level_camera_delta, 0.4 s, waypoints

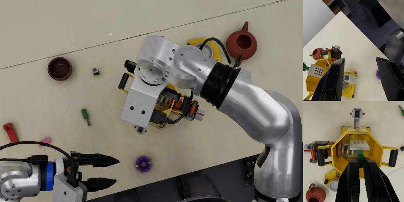R -3 625 149, -6 99 -15, -94 0 35, 7. L -75 614 -2, 92 39 6, -17 53 -83, 39. Camera 833, 0 98 21, 100 0 0

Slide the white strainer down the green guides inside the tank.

R501500501499500500493 L494527520473448462505
